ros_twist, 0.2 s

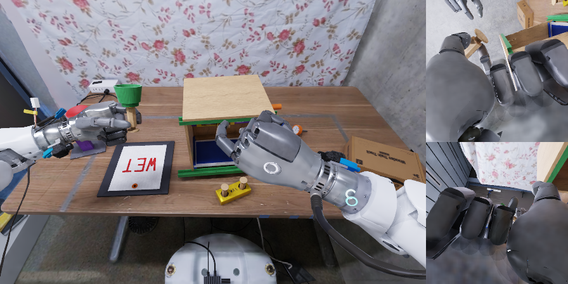R 329 -15 337, 98 20 -8, 12 -82 -56, 31, tips -59 -144 229, -57 -185 231, -20 -142 134, -1 -145 130, 17 -145 120. L 361 204 326, -54 -84 2, 77 -50 -39, 14, tips -72 155 213, -73 180 215, -35 150 115, -16 152 116, 7 157 113. Camera 42 28 609, 68 1 -74, 0 -100 -1

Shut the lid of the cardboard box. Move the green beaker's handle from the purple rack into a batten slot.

right_twist: {linear: {x: -0.007, y: 0.133, z: 0.052}, angular: {x: -0.07, y: -0.24, z: 0.39}}
right_gripper: {position: 0.030}
right_thumb: {thumb_x: 0.000, thumb_y: 0.000, thumb_z: 0.000}
right_index: {index_x: 0.000, index_y: 0.000, index_z: 0.000}
right_middle: {middle_x: 0.000, middle_y: 0.000, middle_z: 0.000}
right_ring: {ring_x: 0.000, ring_y: 0.000, ring_z: 0.000}
right_little: {little_x: 0.000, little_y: 0.000, little_z: 0.000}
left_twist: {linear: {x: -0.028, y: -0.087, z: 0.056}, angular: {x: -0.05, y: 0.12, z: -0.43}}
left_gripper: {position: 0.000}
left_thumb: {thumb_x: 0.000, thumb_y: 0.000, thumb_z: 0.000}
left_index: {index_x: 0.000, index_y: 0.000, index_z: 0.000}
left_middle: {middle_x: 0.000, middle_y: 0.000, middle_z: 0.000}
left_ring: {ring_x: 0.000, ring_y: 0.000, ring_z: 0.000}
left_little: {little_x: 0.000, little_y: 0.000, little_z: 0.000}
